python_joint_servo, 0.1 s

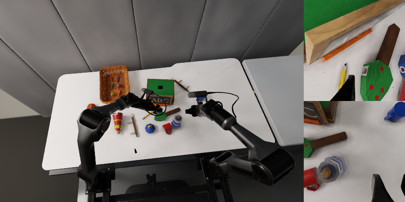R joints 23 71 -44 -17 50 33, 260 -232 193, 41 -6 -91, -2 -100 6, 28. L joints -31 116 -71 -58 30 52, 342 -28 88, 12 -63 -77, -61 -66 44, 77. Camera -80 21 982, 47 -3 -88, -9 -100 -1
right.servo_j([0.409, 1.244, -0.773, -0.293, 0.879, 0.571])
right.gripper.move(0.028)
left.servo_j([-0.539, 2.016, -1.238, -1.004, 0.522, 0.904])
left.gripper.move(0.077)

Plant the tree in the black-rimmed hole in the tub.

right.gripper.move(0.029)
left.servo_j([-0.643, 2.021, -1.158, -1.036, 0.348, 1.320])
